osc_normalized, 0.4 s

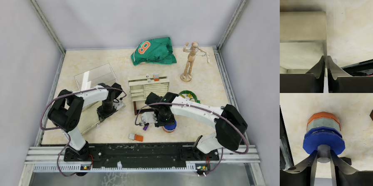R 152 -152 81, 0 1 -100, 98 18 0, 22. L 190 224 21, -14 18 -97, -79 -62 1, 4. Camera -165 -23 952, 50 2 -87, 0 -100 -3

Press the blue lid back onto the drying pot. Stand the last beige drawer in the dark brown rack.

[-0.011, -0.016, -0.075, -0.015, 0.012, -0.005, 1.00, 0.000, 0.000, 0.000, 0.000, 0.000, 0.000, 1.00]
